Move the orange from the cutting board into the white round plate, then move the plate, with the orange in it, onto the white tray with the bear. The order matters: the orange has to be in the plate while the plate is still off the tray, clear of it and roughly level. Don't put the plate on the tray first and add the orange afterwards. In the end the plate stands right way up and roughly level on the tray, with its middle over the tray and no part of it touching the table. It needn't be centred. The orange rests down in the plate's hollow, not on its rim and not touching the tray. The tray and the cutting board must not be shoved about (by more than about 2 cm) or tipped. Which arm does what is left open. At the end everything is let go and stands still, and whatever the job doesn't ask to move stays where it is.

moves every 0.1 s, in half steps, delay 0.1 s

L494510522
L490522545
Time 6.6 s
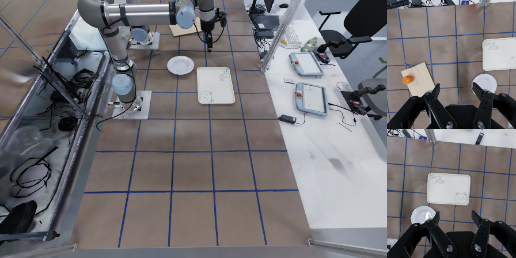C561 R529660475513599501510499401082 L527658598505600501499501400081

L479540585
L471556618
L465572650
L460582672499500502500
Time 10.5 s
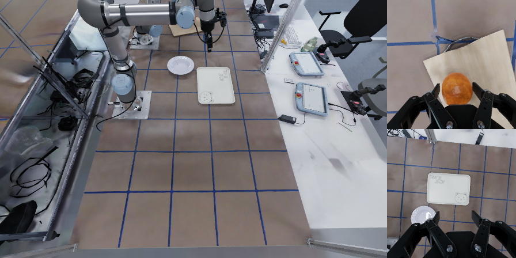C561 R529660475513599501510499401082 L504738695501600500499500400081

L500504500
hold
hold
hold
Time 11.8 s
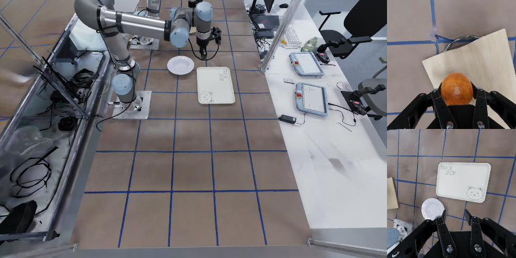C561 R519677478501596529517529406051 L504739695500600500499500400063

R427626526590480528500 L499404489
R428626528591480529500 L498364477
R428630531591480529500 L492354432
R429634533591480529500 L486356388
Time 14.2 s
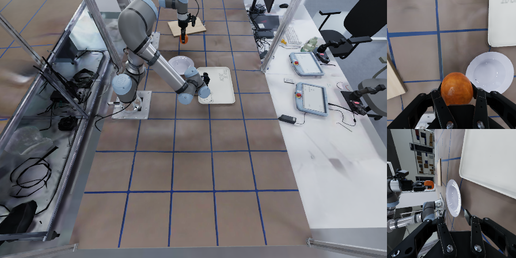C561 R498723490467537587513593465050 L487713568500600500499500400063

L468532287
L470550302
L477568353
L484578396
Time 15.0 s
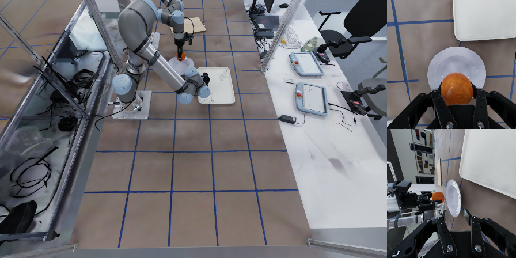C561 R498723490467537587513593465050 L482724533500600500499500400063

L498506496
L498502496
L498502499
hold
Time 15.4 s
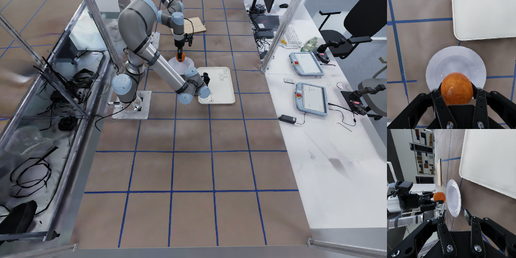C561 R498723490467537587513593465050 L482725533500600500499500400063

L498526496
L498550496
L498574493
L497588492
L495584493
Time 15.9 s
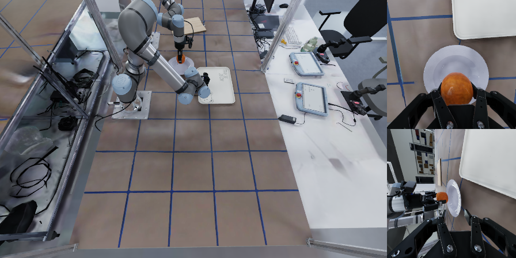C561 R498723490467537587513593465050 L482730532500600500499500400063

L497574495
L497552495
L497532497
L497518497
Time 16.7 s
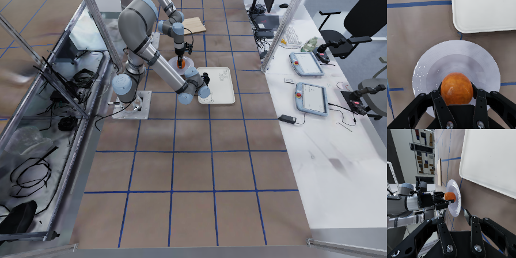C561 R498723490467537587513593465050 L482740532500600500499500400063

hold
L498500499500500500518
L498500499500500500518
L500500500500500500518
L500500500500500500518
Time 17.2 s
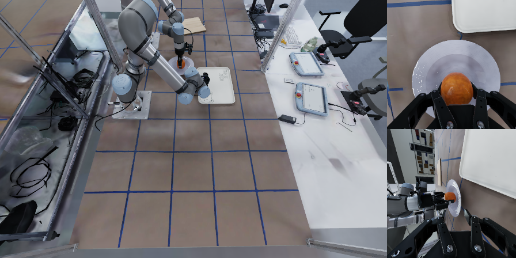C561 R498723490467537587513593465050 L482741531500600500499500400063

L500500500500500500518
hold
hold
hold
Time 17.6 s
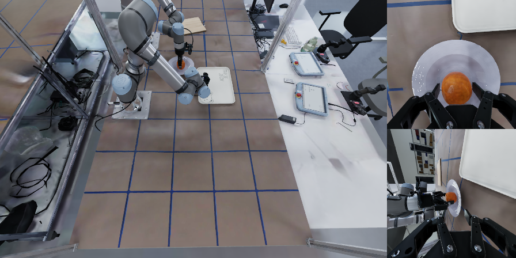C561 R498723491467537587513593465050 L482741531500600500499500400081

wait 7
R492510522 L500472500
R480520544 L500444500
R473528561 L497394500500502500500
R468532570 L497352500498504499500
R474526557 L458338509498508499500
R482518540 L420334518498512499500
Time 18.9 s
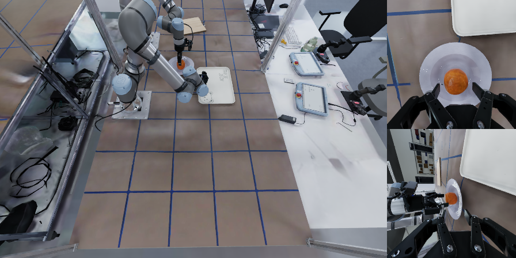C561 R496725496467537587513593465050 L481733532500600500498500400081

R489512522 L375358532500514500500
R492506512 L340382541500516500500
R496504507 L323416545500514500500
R497502503 L320442545500514500500
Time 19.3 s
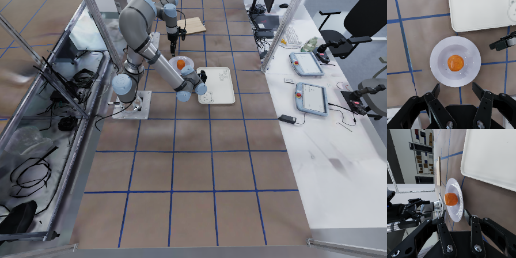C561 R493727500467537587513593465050 L468713535500600500493500400081

L346462541500510500500
L370476533500508500500
L412486525
L446492514
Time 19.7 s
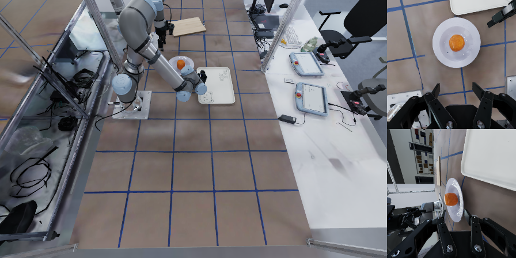C561 R493727500467537587513593465050 L449707539500600500488500401081

L471496509
L486496504
L493498502
hold
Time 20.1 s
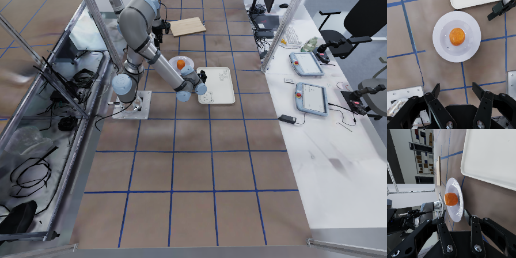C561 R493727500467537587513593465050 L444706541500600500487500401081

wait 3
R495512512
R493524523
R487534536
R483542547
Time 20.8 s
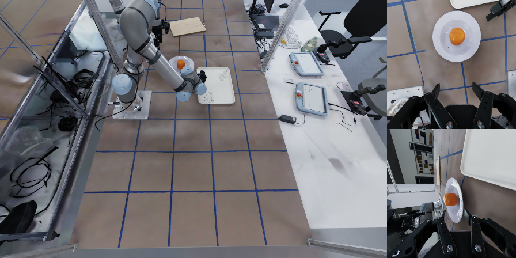C561 R493728501467537587513593465050 L444706541500600500487500401081

R480540554
R479536558
R480528554
R482522548
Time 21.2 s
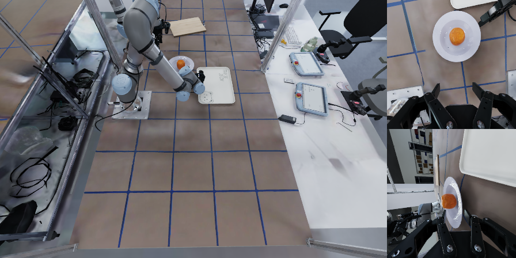C561 R491733508467537587513593465050 L444706541500600500487500401081

R488514532
R493508520
R496504510
R498502506
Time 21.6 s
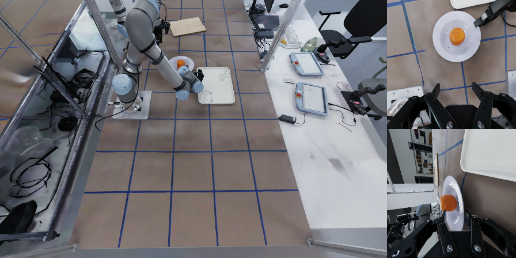C561 R489735512467537587513593465050 L444706541500600500487500401081

hold
hold
hold
hold
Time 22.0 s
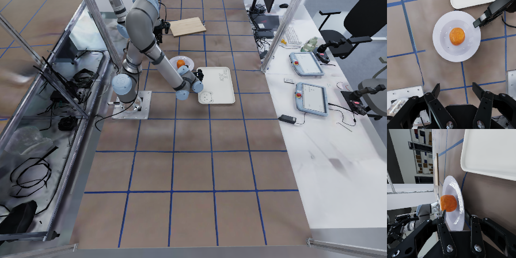C561 R489735513467537587513593465050 L444706541500600500487500401081

hold
R501500498500500500460
R501500498500500500460
R501500498500500500460
hold
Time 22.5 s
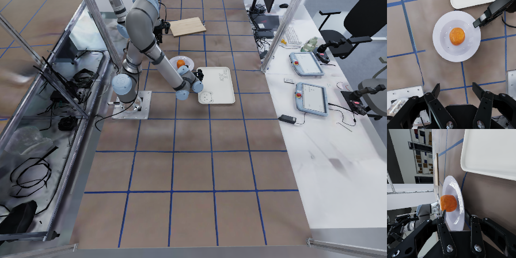C561 R489735513467537587513593465046 L444706541500600500487500401081

R501500498500500500460
R501500498500500500473
R501500498500500500488
R501500498500500500490
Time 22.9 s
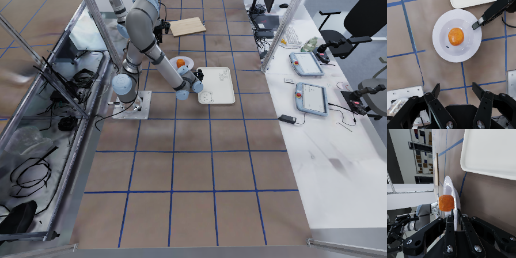C561 R489735513467537587513593465009 L444706541500600500487500401081

R500500500500500500494
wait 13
R500480500506500502496
R500462500512500505496
R508428494526500509496
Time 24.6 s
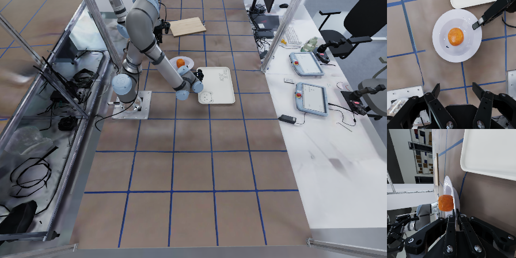C561 R489735513467536587512593466004 L444706541500600500487500401081

R519400487538502514496
R559396459533504510496
R597402434525506508496
R635428408515508505496
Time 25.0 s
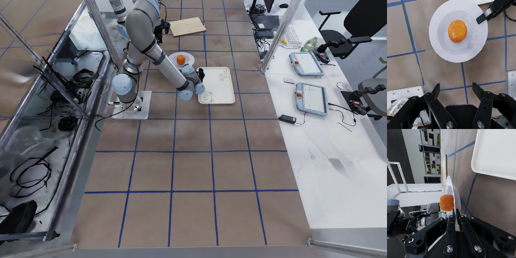C561 R491725511466524591508597477004 L444706541500600500487500401081

R659452390509508502496
R671472379504508501496
R680484372502508501496
R682492369500510500496
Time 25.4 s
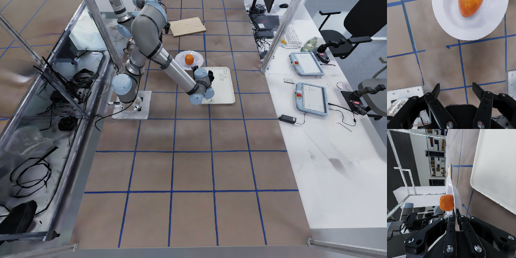C561 R509718499468519593506598482004 L444706541500600500487500401081

R685496369500510500496
R682500369500510500496
R681502371500508500496
R665508381500508500496
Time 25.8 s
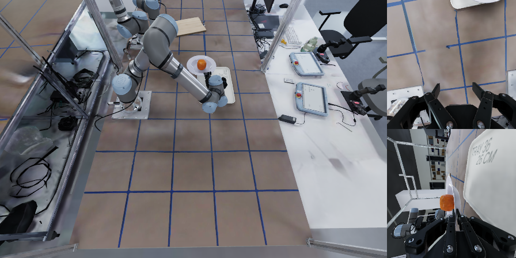C561 R531717484472519594505598482004 L444706541500600500487500401081

R650514392
R613528418
R581540440
R548534463
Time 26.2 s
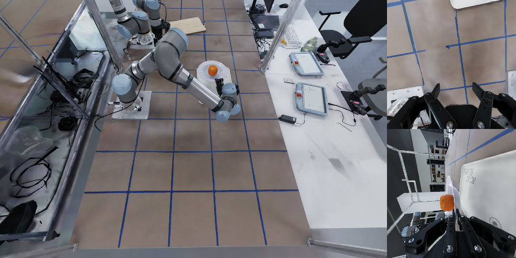C561 R549719471474519595505598481004 L444706541500600500487500401081

R528526477
R515516486
R507508492
R502504494
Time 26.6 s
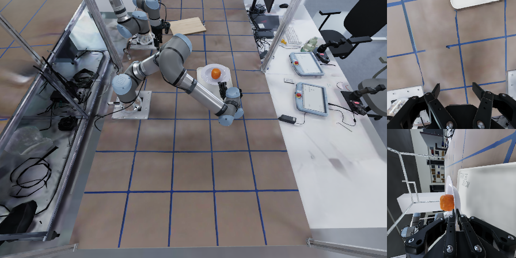C561 R554722468475519595505598481004 L444706541500600500487500401081

R501502496
R501500496
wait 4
R501518498491500498496
R500534500484500497496
R500550500474500493496
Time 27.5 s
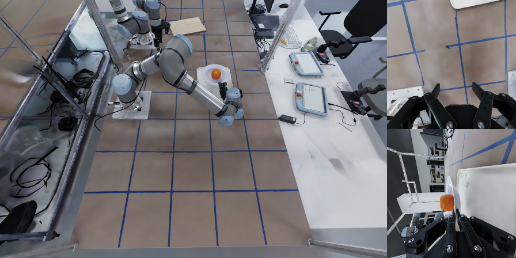C561 R554723467475520595505598481004 L444706541500600500487500401081

R500556500468500491496
R499554502470500492496
R499548502472500492496
R500534503481500494496
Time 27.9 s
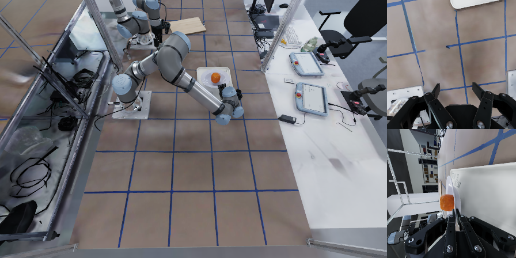C561 R554730467476531592508595470004 L444706541500600500487500401081

R500520503487500497496
R500510503493500499496
R500504503
R499502504
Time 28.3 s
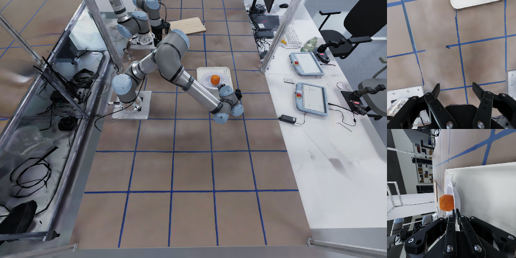C561 R554733467476537590509593464004 L444706541500600500487500401081

R499500504
R499500504
R497500503
R497500503
R497500503
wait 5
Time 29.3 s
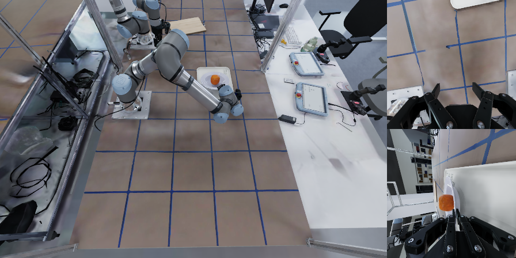C561 R554734467476538589509593463004 L444706541500600500487500401081

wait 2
R500502500501500498540
R500504500501500498540
R500506500501500498540
R501508498500502500540
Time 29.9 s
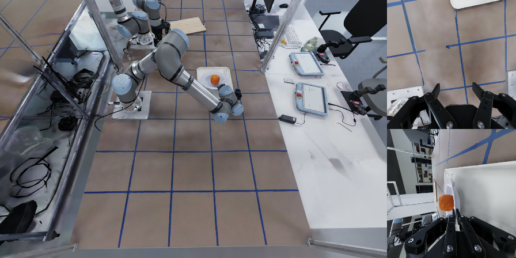C561 R554734467476538589509593463008 L444706541500600500487500401081

R501508498500502500539
R501506498500502500524
R507496477500500500509
R512486455500500500506
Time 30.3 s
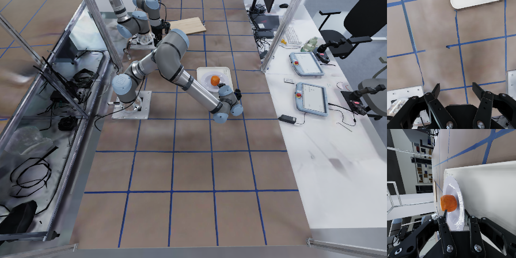C561 R554734468477538589509592463046 L444706541500600500487500401081

R519458426
R524434405
R524404405
R525382408
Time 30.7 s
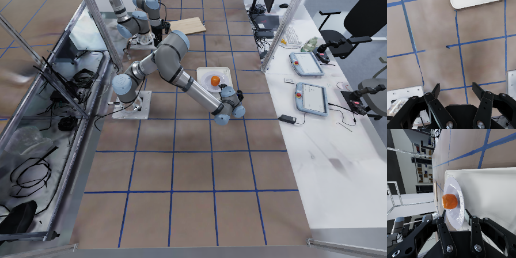C561 R556730461476538589510592463050 L444706541500600500487500401081

R519384424
R515390437
R511420457
R506448471
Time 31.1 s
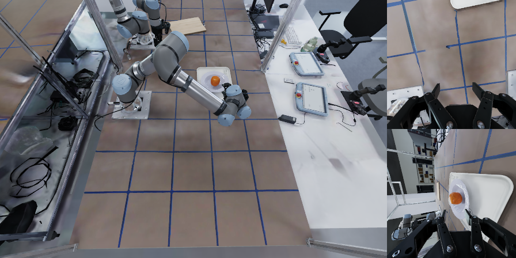C561 R558716451476538589509593463050 L444706541500600500487500401081

R504472483
R502486491
R501492493
R501496496
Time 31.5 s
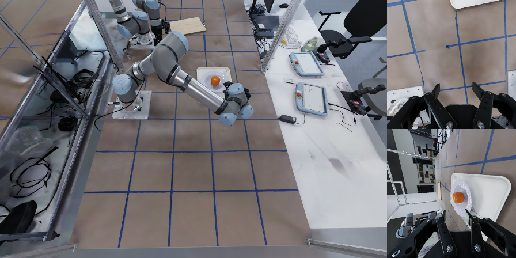C561 R559712449476538589509593463050 L444706541500600500487500401081

R501498496
R501498496
R501498496
R501498496
R501498496
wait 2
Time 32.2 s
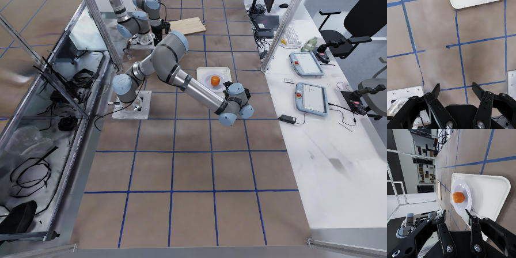C561 R559711449476538589509592463050 L444706541500600500487500401081

hold
hold
hold
hold
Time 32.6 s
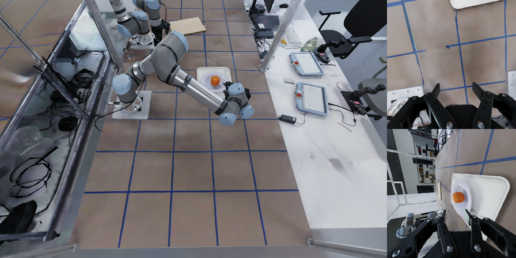C561 R559711448477538589509592463050 L444706541500600500487500401081

hold
hold
hold
hold
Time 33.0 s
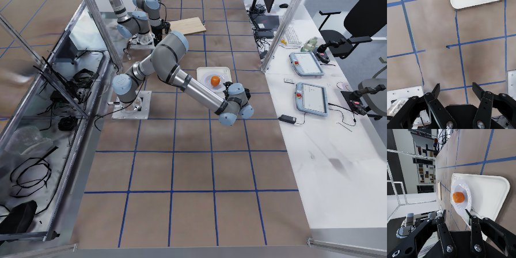C561 R559711448477538589509592463050 L444706541500600500487500401081

hold
hold
hold
hold
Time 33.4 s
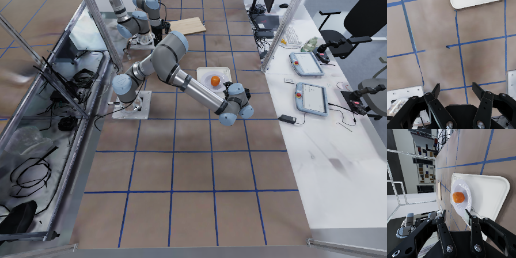C561 R559711448477538589509592463050 L444706541500600500487500401081

done
